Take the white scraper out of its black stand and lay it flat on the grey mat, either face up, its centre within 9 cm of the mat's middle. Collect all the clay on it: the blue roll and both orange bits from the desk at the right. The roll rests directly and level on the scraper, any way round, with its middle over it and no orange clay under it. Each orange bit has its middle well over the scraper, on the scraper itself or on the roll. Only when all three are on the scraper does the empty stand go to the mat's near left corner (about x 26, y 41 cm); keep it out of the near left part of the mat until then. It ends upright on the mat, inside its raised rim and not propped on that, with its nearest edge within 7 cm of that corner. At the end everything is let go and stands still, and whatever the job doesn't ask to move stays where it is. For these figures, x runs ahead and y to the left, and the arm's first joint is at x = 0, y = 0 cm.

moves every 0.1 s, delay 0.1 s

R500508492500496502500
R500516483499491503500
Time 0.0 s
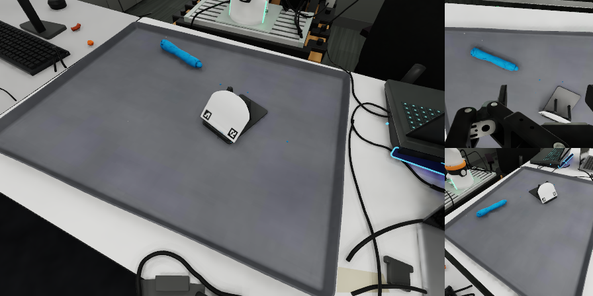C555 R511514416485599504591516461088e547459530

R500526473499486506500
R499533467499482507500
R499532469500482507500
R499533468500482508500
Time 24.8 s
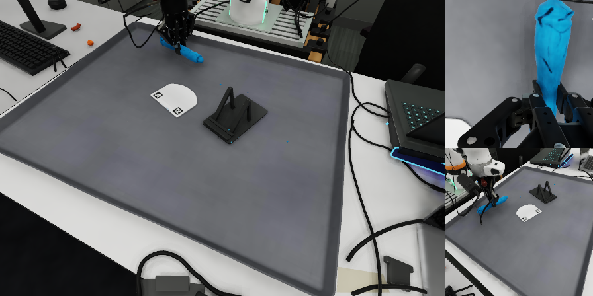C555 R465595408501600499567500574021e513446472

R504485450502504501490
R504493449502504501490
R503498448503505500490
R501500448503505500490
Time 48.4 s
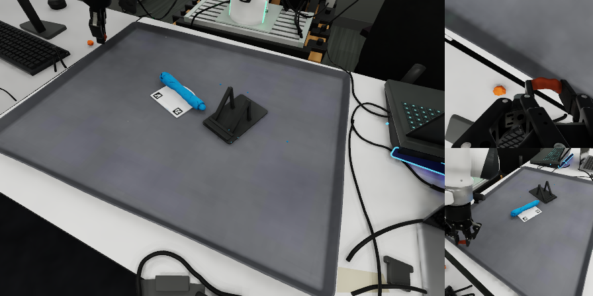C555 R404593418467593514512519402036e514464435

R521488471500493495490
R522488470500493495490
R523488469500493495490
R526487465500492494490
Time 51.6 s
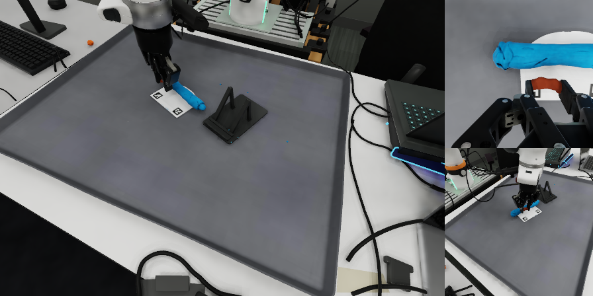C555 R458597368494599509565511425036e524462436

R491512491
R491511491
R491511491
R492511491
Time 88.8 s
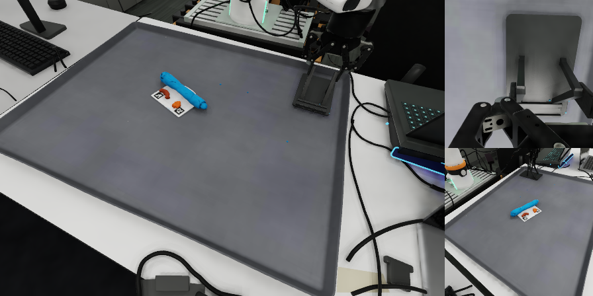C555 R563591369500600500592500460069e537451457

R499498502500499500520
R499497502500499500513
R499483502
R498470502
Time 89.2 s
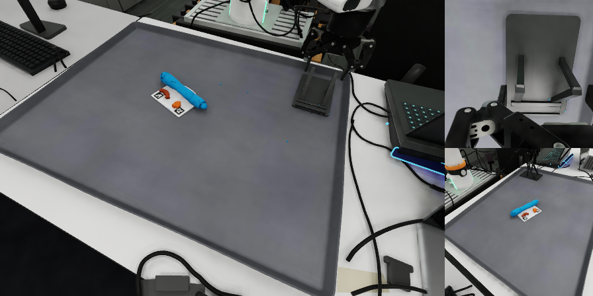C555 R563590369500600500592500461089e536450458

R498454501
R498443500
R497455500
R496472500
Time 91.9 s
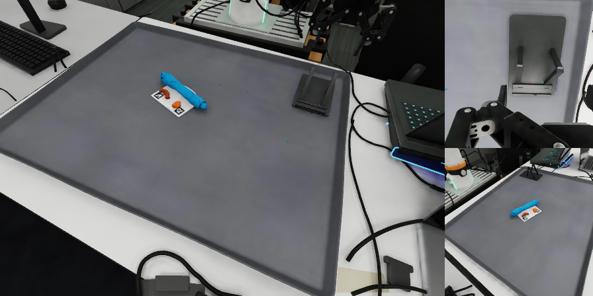C555 R563574369500600500592500461089e531447467

hold
hold
hold
hold
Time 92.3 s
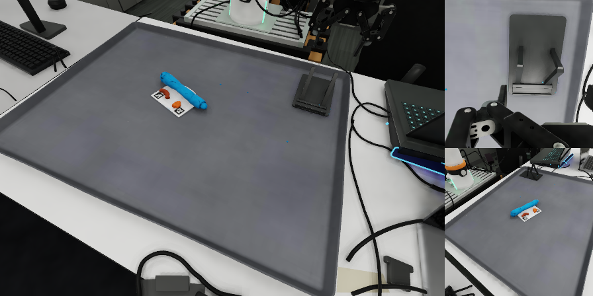C555 R563574369500600500592500461089e532447467

done
